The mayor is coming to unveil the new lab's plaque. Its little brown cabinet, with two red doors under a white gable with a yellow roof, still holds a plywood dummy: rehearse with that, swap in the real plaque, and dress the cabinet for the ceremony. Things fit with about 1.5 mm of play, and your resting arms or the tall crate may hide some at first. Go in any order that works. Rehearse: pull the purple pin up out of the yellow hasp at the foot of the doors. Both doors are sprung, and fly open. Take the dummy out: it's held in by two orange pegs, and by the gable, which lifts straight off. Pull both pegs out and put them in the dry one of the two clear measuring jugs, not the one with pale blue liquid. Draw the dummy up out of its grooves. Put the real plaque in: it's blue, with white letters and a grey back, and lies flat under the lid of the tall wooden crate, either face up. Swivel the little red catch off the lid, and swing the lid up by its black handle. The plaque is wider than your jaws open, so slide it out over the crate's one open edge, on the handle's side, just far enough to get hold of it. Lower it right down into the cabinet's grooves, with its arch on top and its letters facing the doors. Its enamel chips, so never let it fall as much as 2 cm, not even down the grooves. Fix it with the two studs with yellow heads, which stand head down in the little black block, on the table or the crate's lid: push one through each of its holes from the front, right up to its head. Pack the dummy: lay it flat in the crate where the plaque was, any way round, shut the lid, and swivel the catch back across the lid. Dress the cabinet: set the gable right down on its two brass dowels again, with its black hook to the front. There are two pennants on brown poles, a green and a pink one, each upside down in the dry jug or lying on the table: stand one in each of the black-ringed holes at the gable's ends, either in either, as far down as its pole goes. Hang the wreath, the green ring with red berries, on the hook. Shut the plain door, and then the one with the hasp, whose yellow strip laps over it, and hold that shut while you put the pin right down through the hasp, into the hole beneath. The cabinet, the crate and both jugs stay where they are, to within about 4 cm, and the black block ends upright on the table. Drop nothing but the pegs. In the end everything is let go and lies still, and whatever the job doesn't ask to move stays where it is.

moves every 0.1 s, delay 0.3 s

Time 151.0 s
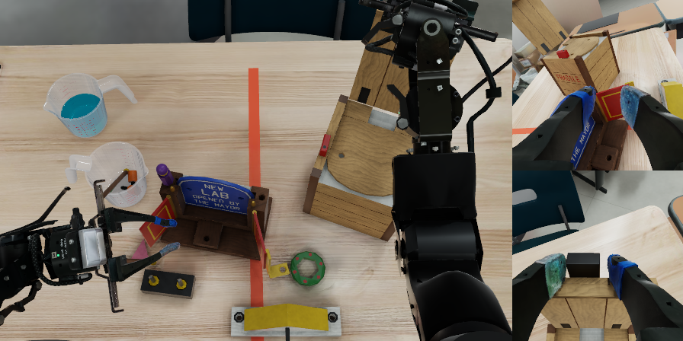C564 R562638380527561575594500466030e551629292 L481661307598504520518533407022e420621259

hold
R495494487502500499506
R490489474504500498500
R492490479503500499500
R490493478503500499500
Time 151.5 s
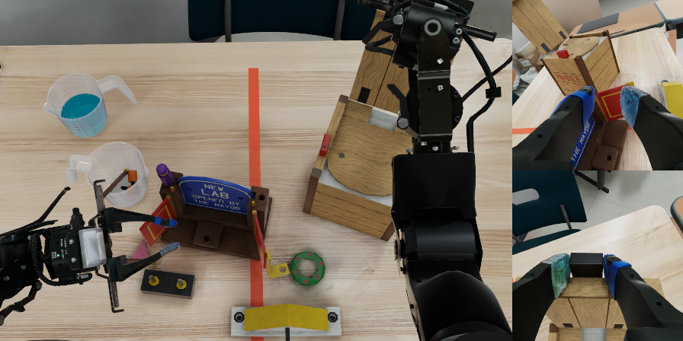C564 R561638380527560575594501466026e551629291 L481661307598504520518533407022e420621259

R487495470503500499500
R490495477503500499500
R490498476503500499500
R487501469504500499500
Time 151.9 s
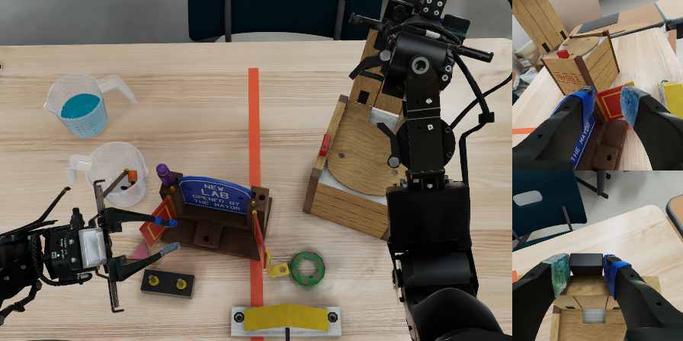C564 R558635370528556578594500466026e551635285 L481661307598504520518533407022e420621259

R490500476503500499500
R490503476503499499500
R488507470503500499500
R491505477e488511475
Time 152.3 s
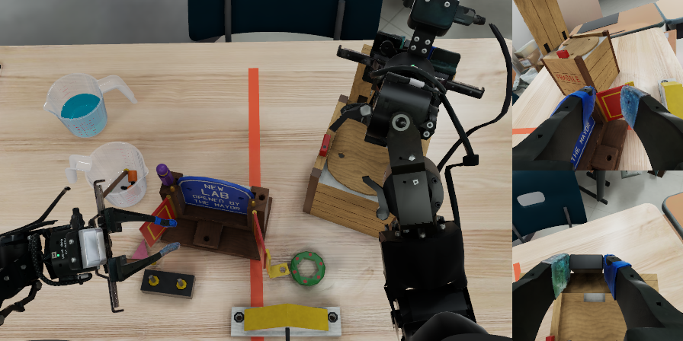C564 R554634360529551581594500466026e551641276 L481661307598504520518533407022e420621259

R491508478503500499500e487510472
R489513472504500499500
R492510477
R492513479502500500500
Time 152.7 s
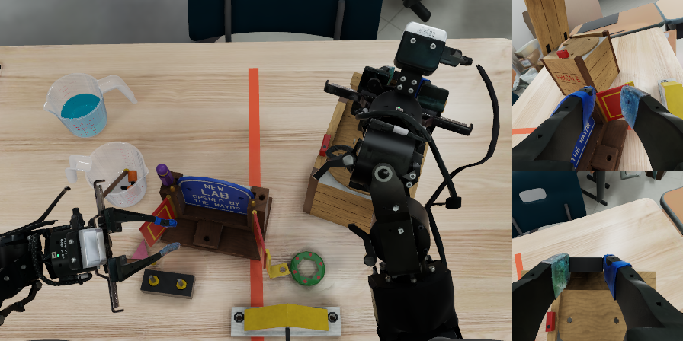C564 R550637350530548583594500466026e549645267 L481661307598504520518533407022e420621259

R491518476
R493515480
R493518482499500501500e489499473
R492524479498501502500e487497469
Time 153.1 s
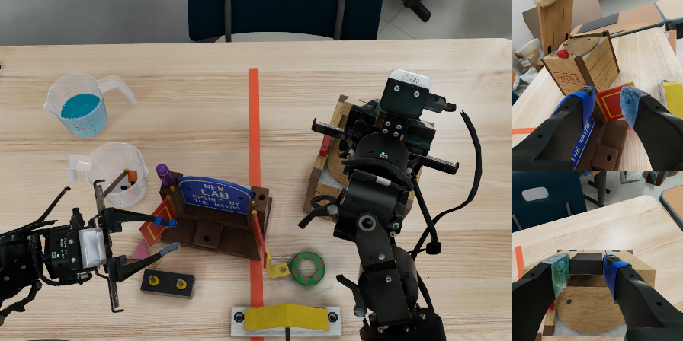C564 R547642341530544585594500467026e548647254 L481661307598504520518533407022e420621259

R493520482496501502500
R494522485495500503500
R493528484495500503500
R495526486494501503500
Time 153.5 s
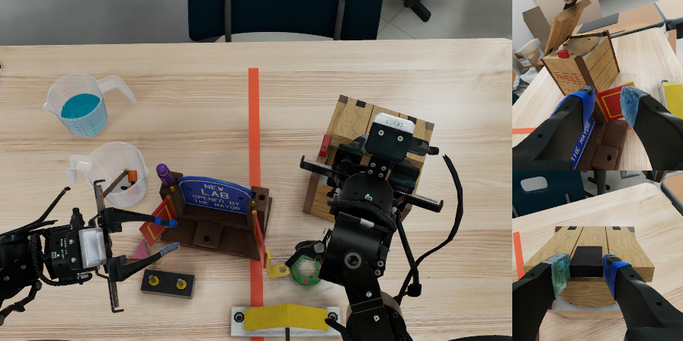C564 R544650333530545584594500466026e545647242 L481661307598504520518533407022e420621259

R495528489494501503500e491497487
R495529491495500503500e490496488
R495532490493500503500
R497521493495500502500
